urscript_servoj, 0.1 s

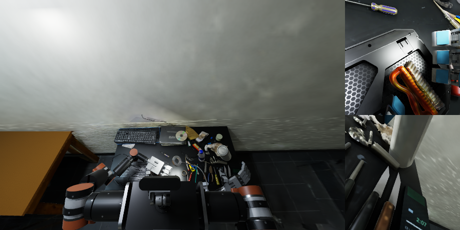R joints 85 -85 31 69 -96 -130 -31, 276 -490 110, 77 -3 -64, 3 100 0, 141, tips -102 -34 149, -164 -200 127, -135 -219 125, -105 -237 123. L joints -119 -84 -47 63 -105 -82 -67, 270 91 48, 26 -5 -96, 3 -100 6, 64, tips -101 58 140, -112 135 142, -85 153 141, -55 163 136. Camera -57 -63 1253, 63 3 -78, 1 -100 -3
servoj([1.4899, -1.4870, 0.5334, 1.1957, -1.6773, -2.2696, -0.5475]) # right
rq_move(1) # right
set_thumb([-0.102, -0.034, 0.149]) # right
set_index([-0.164, -0.200, 0.127]) # right
set_middle([-0.135, -0.219, 0.125]) # right
set_ring([-0.105, -0.237, 0.123]) # right
servoj([-2.0833, -1.4592, -0.8265, 1.1057, -1.8252, -1.4320, -1.1748]) # left
rq_move(142) # left
set_thumb([-0.101, 0.058, 0.140]) # left
set_index([-0.112, 0.135, 0.142]) # left
set_middle([-0.085, 0.153, 0.141]) # left
set_ring([-0.055, 0.163, 0.136]) # left

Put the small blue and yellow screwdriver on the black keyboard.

rq_move(2) # right
servoj([-2.1071, -1.4441, -0.8309, 1.1658, -1.8359, -1.4306, -1.2457]) # left
rq_move(134) # left
set_middle([-0.085, 0.152, 0.141]) # left
